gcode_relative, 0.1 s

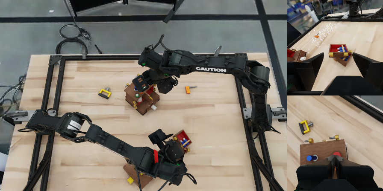R 176 15 149, 27 43 -86, 64 -75 -17, 0. L -94 -102 83, 58 -58 -57, -80 -54 -26, 78. Camera -309 19 1022, 42 1 -91, -1 -100 -1

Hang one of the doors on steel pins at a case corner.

T2 G91 G1 X1.0 Y-1.4 Z-1.3 A0.0 B0.0 C0.0 S79.4
